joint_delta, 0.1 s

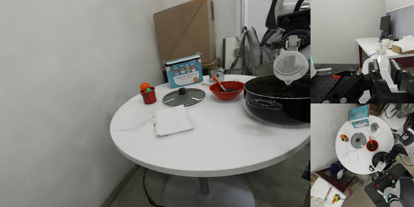R joints -32 54 -21 -95 42 50 11, 337 -163 238, -19 98 10, 98 20 -6, 22. Camera 189 462 345, 78 -49 -39, -59 -78 -22

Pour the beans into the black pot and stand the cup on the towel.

R485516515527519475492478
